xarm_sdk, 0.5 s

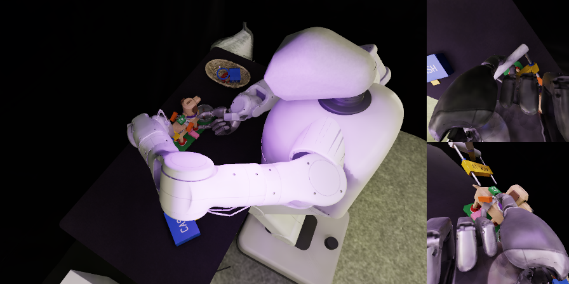R 441 31 139, 74 67 -1, 16 -16 97, 44, tips -52 -68 201, -49 -121 201, -25 -77 96, -5 -81 91, 14 -87 80. L 526 211 172, 52 18 -83, 5 -98 -18, 16, tips -40 83 193, -40 107 193, -22 72 103, -2 75 100, 16 82 87. Camera 62 534 1045, 27 -43 -86, -85 -53 0
right.set_servo_cartesian([441.0, 30.8, 139.3, 90.9, -13.2, 132.0])
right.set_gripper_position(395)
right.move_thumb(-51.9, -67.7, 201.1)
right.move_index(-48.9, -121.1, 201.1)
right.move_middle(-25.5, -76.6, 96.1)
right.move_ring(-5.2, -81.3, 91.4)
right.move_little(14.0, -86.7, 80.5)
left.set_servo_cartesian([526.3, 211.3, 172.1, -167.9, -31.5, -3.7])
left.set_gripper_position(142)
left.move_thumb(-40.1, 83.2, 193.4)
left.move_index(-39.5, 106.9, 193.1)
left.move_middle(-21.9, 71.8, 103.0)
left.move_ring(-2.0, 75.1, 100.0)
left.move_little(16.0, 82.4, 87.5)

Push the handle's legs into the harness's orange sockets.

right.set_servo_cartesian([455.6, 38.4, 134.8, 91.8, -13.1, 131.4])
right.set_gripper_position(421)
right.move_thumb(-51.7, -68.2, 201.0)
right.move_index(-48.9, -121.0, 201.1)
right.move_middle(-25.6, -76.7, 96.0)
right.move_ring(-5.2, -81.2, 91.5)
left.set_servo_cartesian([527.3, 210.4, 171.0, -167.4, -31.8, -4.1])
left.set_gripper_position(0)
left.move_index(-39.8, 107.5, 193.3)
